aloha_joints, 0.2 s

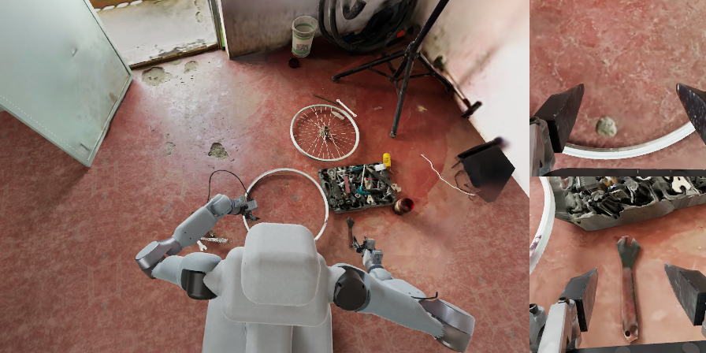R joints -119 20 18 97 66 24 10, 263 -472 153, 74 1 -67, 0 -100 -1, 58. L joints 51 -42 13 -102 -12 35 41, 361 89 182, 15 -55 -82, -94 -34 6, 75. Camera -21 31 1557, 40 2 -92, 6 -100 0
[0.892, -0.726, 0.226, -1.783, -0.213, 0.612, 0.715, 0.74, -2.076, 0.344, 0.318, 1.694, 1.155, 0.417, 0.173, 0.57]

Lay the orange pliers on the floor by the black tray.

[0.952, -0.659, 0.198, -1.789, -0.412, 0.581, 0.548, 0.74, -2.076, 0.344, 0.318, 1.694, 1.155, 0.417, 0.173, 0.57]
